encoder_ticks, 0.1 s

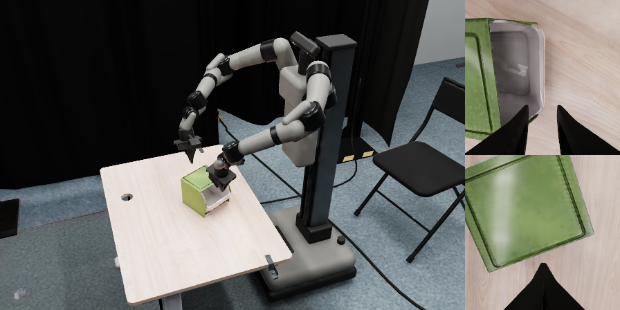R joints -62 29 -61 -96 9 44 -63, 477 5 177, -2 34 -94, 100 7 0, 0. L joints -74 53 -83 -86 -18 -40 -50, 411 173 147, -4 -23 -97, -42 89 -19, 26. Camera 861 1486 1246, -29 -77 -56, -93 36 0
1346,2378,1352,953,2153,2546,1333,0,1209,2648,1107,1074,1847,1591,1480,26

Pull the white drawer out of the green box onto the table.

1346,2378,1352,954,2153,2546,1333,0,1248,2621,1103,1084,1809,1630,1512,27
